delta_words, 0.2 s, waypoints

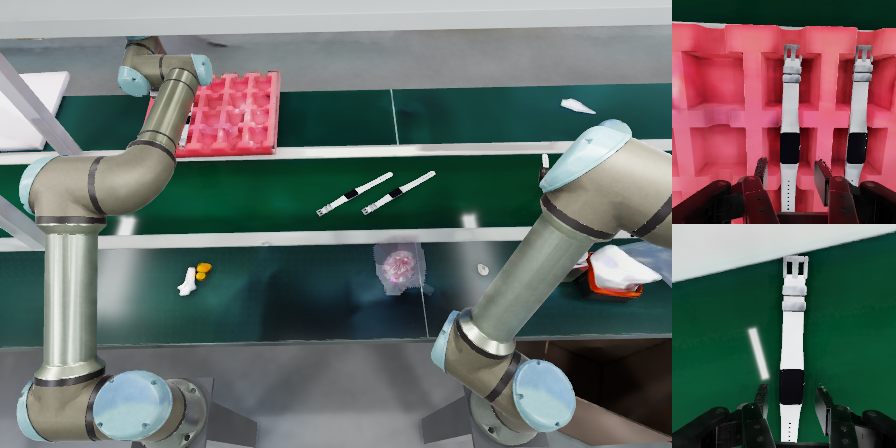R 635 993 709, 5 97 23, -98 0 21, 45. L -510 930 989, -1 99 14, -100 -1 -4, 45. Camera 1026, -1 86 51, 100 1 0

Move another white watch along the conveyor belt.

R left 1 down 11 tipaway 0 close 1 L right 0 tipaway 0 close 1
